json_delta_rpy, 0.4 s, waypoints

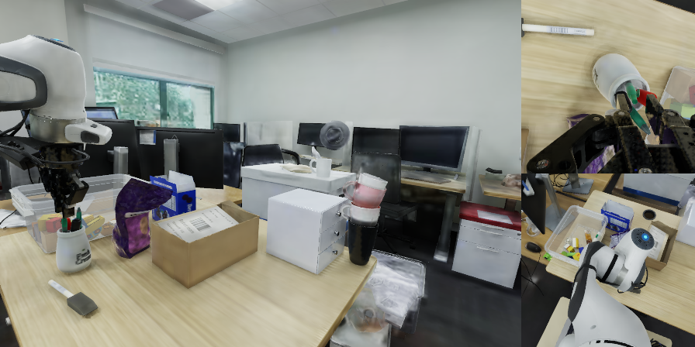R 335 72 159, 3 24 -97, -18 96 23, 24. Camera 138 -597 360, 81 56 -19, 57 -82 3

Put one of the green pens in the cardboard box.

{"arm": {"position": {"x": -1.4, "y": 4.8, "z": -21.9}, "rotation": {"roll": 0.0, "pitch": -1.4, "yaw": 0.1}}}
